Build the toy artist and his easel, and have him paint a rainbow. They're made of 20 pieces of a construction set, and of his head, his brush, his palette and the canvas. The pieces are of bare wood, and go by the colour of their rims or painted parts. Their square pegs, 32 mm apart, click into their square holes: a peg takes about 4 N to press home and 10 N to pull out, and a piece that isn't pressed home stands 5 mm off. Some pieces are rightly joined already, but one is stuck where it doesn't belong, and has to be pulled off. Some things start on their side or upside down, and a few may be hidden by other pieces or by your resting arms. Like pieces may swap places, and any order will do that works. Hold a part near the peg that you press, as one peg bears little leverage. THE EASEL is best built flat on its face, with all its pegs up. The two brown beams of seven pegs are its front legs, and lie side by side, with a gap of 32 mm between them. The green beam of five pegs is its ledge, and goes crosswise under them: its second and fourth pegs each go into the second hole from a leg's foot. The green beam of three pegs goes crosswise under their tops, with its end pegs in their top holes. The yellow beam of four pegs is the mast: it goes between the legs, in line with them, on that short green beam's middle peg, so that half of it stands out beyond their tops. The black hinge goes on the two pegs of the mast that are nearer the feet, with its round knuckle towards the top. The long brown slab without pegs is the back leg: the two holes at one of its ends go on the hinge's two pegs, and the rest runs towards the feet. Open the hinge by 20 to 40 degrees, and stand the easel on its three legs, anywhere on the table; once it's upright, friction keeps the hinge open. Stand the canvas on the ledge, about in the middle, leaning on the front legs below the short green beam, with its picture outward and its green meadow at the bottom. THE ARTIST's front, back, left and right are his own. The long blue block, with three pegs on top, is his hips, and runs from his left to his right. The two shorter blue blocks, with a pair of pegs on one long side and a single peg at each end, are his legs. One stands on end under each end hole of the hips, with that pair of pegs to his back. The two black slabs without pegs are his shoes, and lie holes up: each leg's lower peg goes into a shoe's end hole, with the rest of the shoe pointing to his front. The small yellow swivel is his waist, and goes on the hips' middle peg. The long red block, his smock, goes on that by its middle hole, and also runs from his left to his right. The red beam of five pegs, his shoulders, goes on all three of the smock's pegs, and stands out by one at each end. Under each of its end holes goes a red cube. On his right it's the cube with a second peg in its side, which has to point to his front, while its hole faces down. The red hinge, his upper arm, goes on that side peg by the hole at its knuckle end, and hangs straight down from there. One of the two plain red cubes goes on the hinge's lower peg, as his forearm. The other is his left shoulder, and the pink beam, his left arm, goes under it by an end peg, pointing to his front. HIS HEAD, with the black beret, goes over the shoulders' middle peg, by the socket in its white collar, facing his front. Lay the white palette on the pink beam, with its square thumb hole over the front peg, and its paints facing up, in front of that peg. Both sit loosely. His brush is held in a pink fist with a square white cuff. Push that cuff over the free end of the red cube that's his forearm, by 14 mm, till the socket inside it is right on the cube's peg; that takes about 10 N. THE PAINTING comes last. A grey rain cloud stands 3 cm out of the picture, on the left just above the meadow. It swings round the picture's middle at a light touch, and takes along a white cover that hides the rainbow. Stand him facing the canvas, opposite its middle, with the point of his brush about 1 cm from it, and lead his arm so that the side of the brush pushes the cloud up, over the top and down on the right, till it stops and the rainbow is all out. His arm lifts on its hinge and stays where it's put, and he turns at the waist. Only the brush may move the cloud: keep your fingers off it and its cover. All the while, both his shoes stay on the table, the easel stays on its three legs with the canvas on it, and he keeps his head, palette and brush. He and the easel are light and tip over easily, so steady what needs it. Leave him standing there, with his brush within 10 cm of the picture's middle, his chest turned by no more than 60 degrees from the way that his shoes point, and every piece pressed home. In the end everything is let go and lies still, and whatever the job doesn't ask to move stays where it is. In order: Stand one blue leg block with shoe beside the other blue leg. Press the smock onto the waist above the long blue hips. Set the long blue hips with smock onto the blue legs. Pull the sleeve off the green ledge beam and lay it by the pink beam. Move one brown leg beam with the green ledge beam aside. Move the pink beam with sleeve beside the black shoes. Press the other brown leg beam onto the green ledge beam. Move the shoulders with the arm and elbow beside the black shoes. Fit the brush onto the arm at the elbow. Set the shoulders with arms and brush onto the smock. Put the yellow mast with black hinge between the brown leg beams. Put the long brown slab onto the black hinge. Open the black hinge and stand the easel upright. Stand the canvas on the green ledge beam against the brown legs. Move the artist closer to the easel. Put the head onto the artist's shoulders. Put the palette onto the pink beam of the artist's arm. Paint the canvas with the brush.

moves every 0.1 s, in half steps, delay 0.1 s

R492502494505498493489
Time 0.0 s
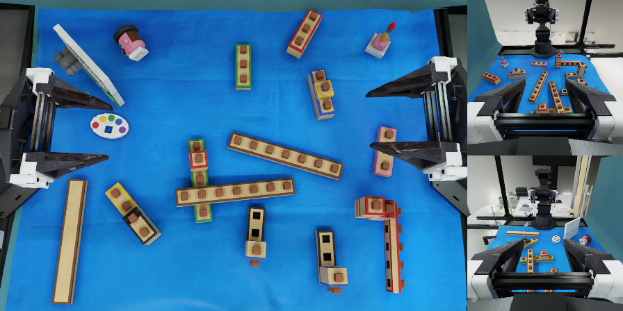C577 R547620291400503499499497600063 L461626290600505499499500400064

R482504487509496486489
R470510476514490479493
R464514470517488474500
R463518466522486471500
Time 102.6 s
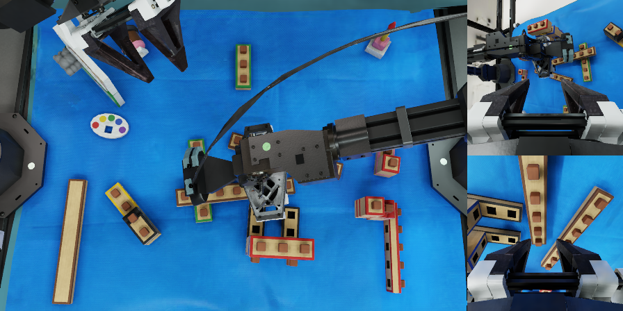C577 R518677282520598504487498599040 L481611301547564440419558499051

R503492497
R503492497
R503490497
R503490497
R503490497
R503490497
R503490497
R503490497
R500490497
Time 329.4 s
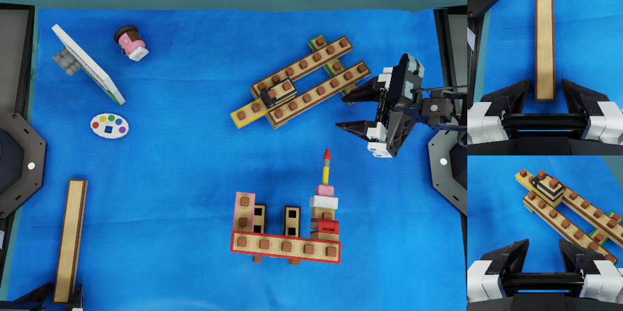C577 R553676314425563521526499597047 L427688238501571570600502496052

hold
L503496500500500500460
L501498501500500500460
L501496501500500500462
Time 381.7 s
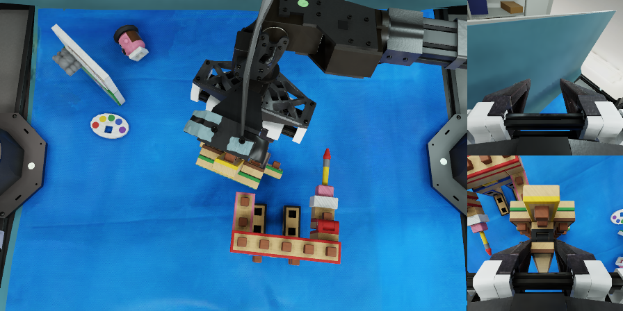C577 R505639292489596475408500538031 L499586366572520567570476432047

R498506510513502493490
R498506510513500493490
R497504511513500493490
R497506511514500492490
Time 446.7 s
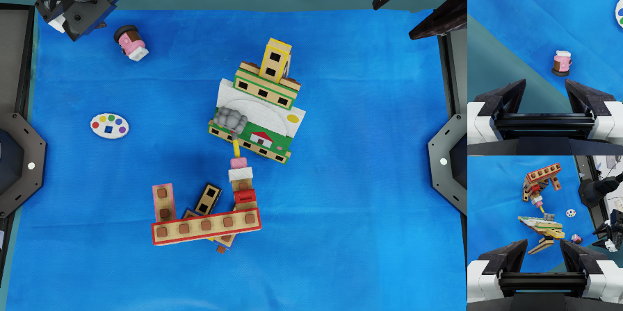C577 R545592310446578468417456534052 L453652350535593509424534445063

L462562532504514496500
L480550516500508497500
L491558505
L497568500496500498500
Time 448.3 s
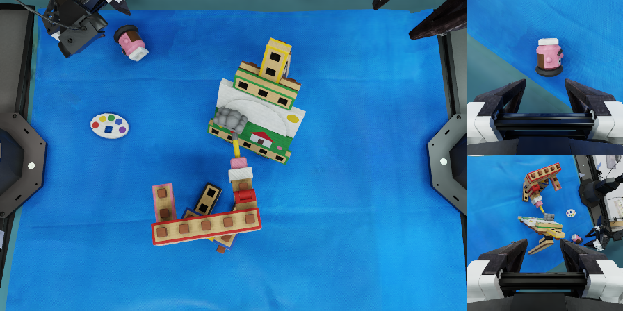C577 R545592310446578468417456534052 L447675356538592510419538455063

L496520493496496501500
L499516493493498501500
L500512492
L500512492
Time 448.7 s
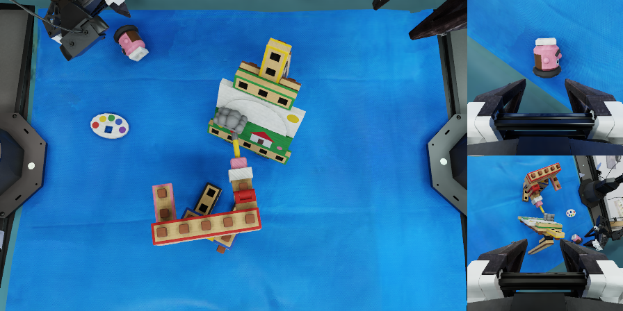C577 R545592310446578468417456534052 L446677356537592510420538454063

L499510493
L499510493
L499510493
L500510494
L500510494
L500510494
L499512493
L500510494
L500508494
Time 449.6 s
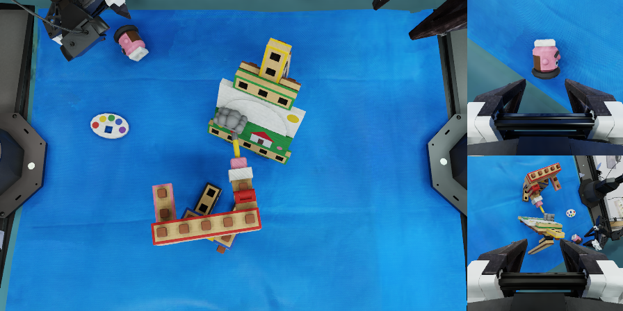C577 R545592310446578468417456534052 L446677356537592510420537454063

L499506496
L499506496
L499506496
L499506496
L499506496
L499506496
L499506496
L499506496
L499506496
L499504499
hold
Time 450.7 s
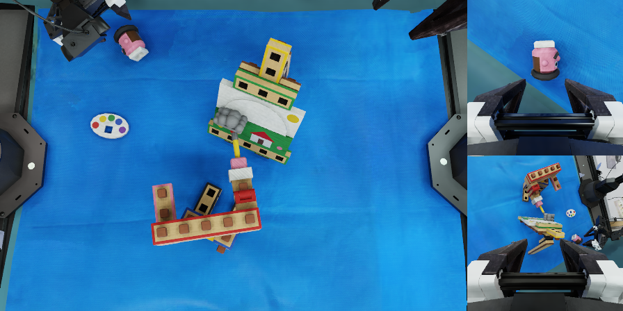C577 R545592310446578468417456534052 L446678355537592509420537453063

L499504499
L499504499
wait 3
L504516502
L508530503500498497500
L511536503
L511532503
L510522502
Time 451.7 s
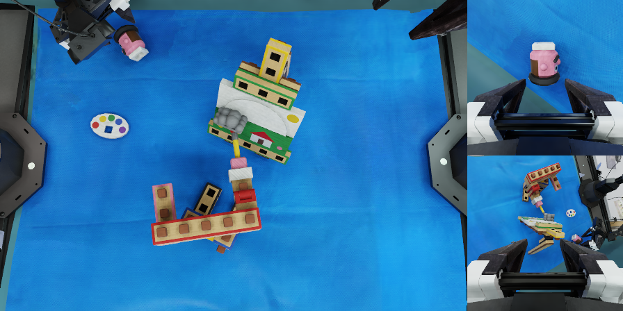C577 R545592310446578468417456534052 L448682356538592509421537452063

L508518500
L510516499
L510518496
L512512495
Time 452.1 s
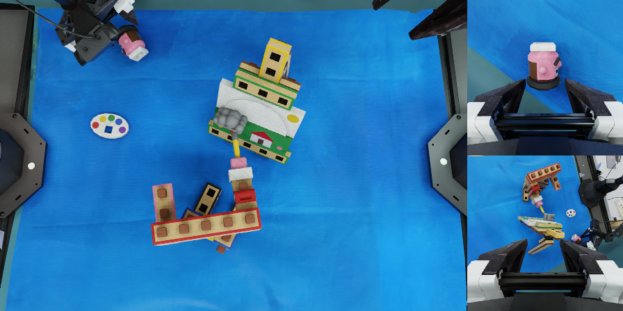C577 R545592310446578468417456534052 L448686357538592509421538451063

L511512498
L510514496
L510510499
L507506496500500500500
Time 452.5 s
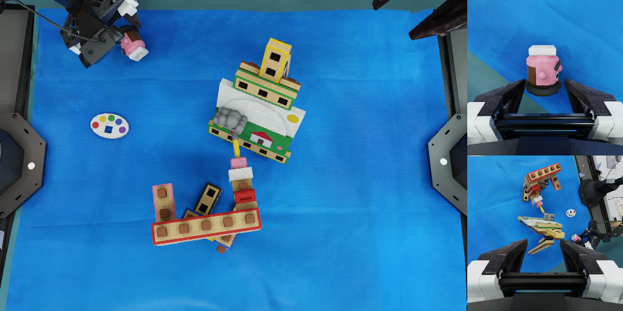C577 R545592310446578468417456534052 L449688357538592509421537451063

L506500497
L504500496500500500460
L504500496500502500460
L506500497500502500460
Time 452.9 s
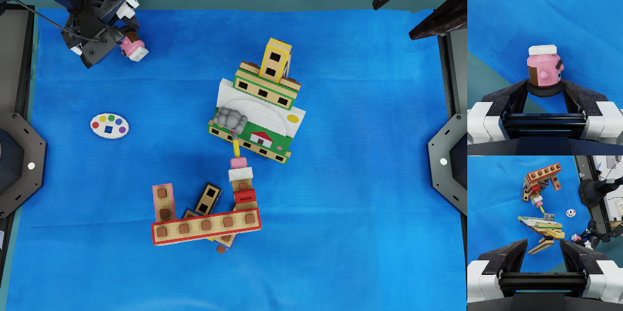C577 R545592310446578468417456534052 L449689357538592509422537450049

L504500496500502500460
L504500496500502500460
L504500496
L504500496
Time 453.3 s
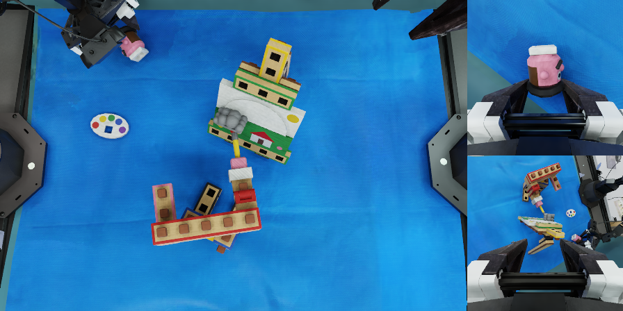C577 R545592310446578468417456534052 L450689357538592509422537450049

L506500497
L506500497
L506500497
L506500497
L504500496
L504500496
L504500496
L504500496
L504500496
L503500497
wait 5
R490518498499508496500 L501474504501500499490
R480536496496516493500 L501446510503498497490
R465558492496524490500 L501424513504498496490
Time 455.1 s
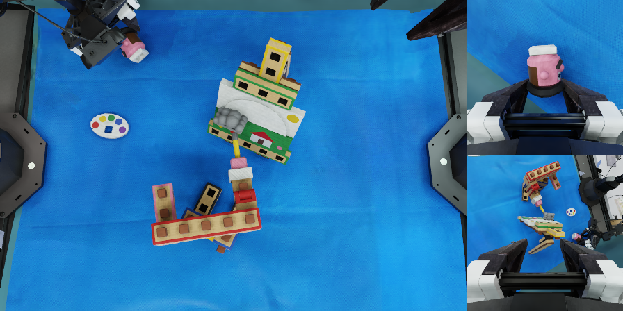C577 R544593310446578469417457536052 L450688357538592508421537451049

R458566490499528490500 L501414516506496497490
R468550492500520494500 L499434514506496497490
R471550492502520496500 L500428511506498497490
R468554492502526496500 L501416507
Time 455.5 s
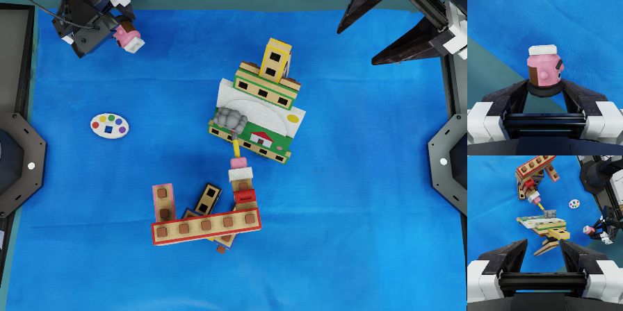C577 R537603308446580475421462549052 L450678357537592509421537451049

R465558486503524497500 L504406507
R464558482506522500500 L506404503506502500490
R466560477506524503500 L508402500507504502490
R466556477507522505500 L510406496508506503490
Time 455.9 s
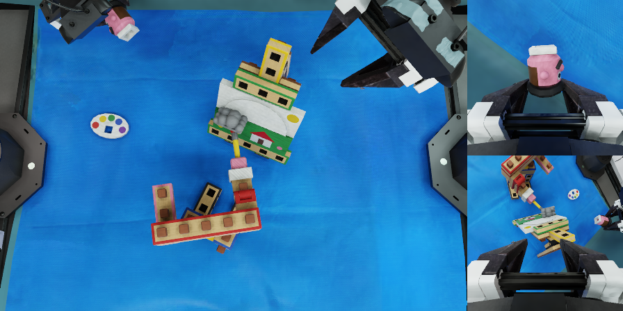C577 R531613305444582485430463561052 L450665356536593509420536452049

R467554468507518510500 L513424493515510508490
R468554462508518514500 L515440489519512512490
R470546462508514514500 L515454489519512512490
R478542452505508517500 L515468489521514511490
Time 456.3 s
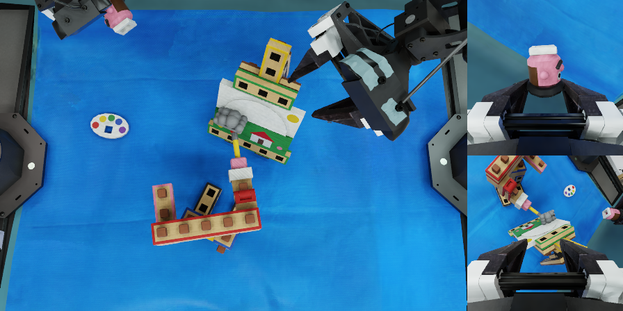C577 R525624299439579494440459568052 L452655354530594513414533460049

R481540447504506519500 L516480491521514511490
R484536444502504520500 L516486491519512509490
R490532439501498521500 L520488489522514509490
R493532433498494521500 L523490487526518511490
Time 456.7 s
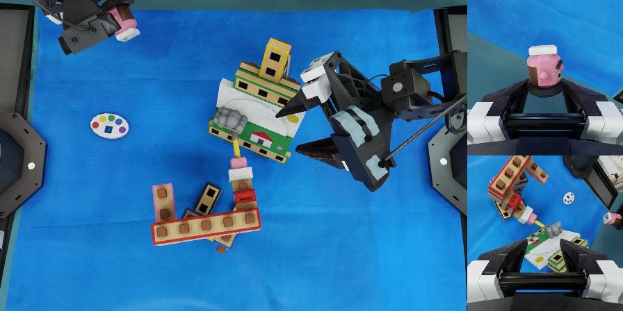C577 R522632289432573497447453571052 L454654351524595520408529472049

R498520453499494517500 L517490489520514506490
R499510466500496511500 L519490488520516506490
R501506477501496510500 L520486489525518507490
R501502483501496507500 L532482481531522507490
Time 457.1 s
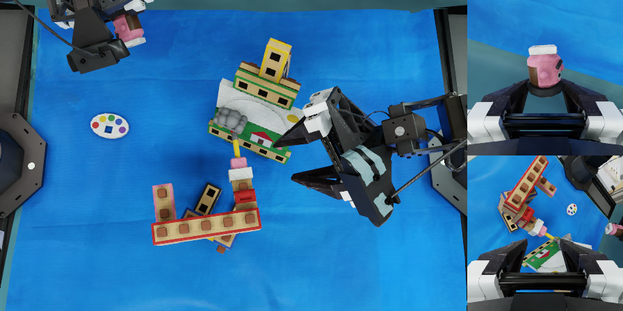C577 R521636281426567494450451571052 L458654348520593529404525486049

R500498492 L538480476532526506490
L539476475531526504490
R500496500 L541474476532526503490
R500496500 L541470473533526500490
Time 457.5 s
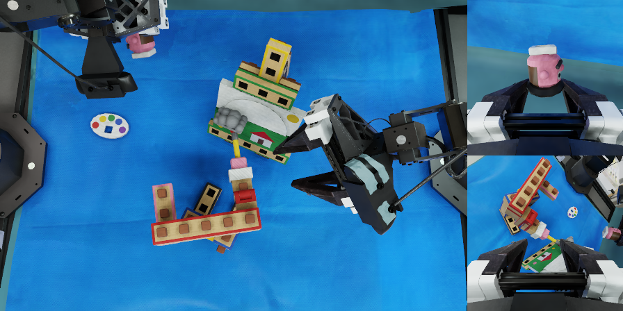C577 R521636279425566493450450570052 L465652343522588542402521506049

R500496500 L542470469531528498490
L545468466530528497490
L545464464531528496490
L547464459530528494490
